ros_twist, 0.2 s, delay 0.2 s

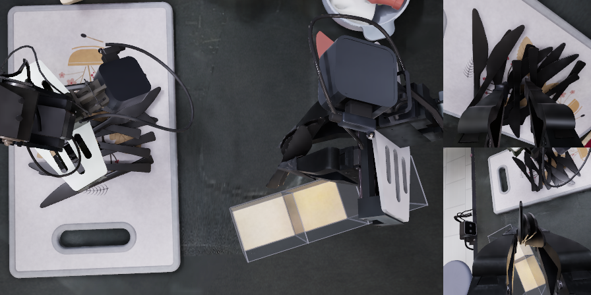R -88 -77 220, -16 75 -64, 95 -6 -31, 14. L -57 177 40, 0 -1 -100, 84 54 0, 19. Camera -116 -2 709, 7 -2 -100, 0 -100 2

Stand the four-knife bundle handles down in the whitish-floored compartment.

right_twist: {linear: {x: -0.033, y: -0.007, z: -0.006}, angular: {x: -0.19, y: -0.28, z: 0.27}}
right_gripper: {position: 0.000}
left_twist: {linear: {x: 0.000, y: 0.000, z: 0.000}, angular: {x: 0.00, y: 0.00, z: 0.00}}
left_gripper: {position: 0.019}
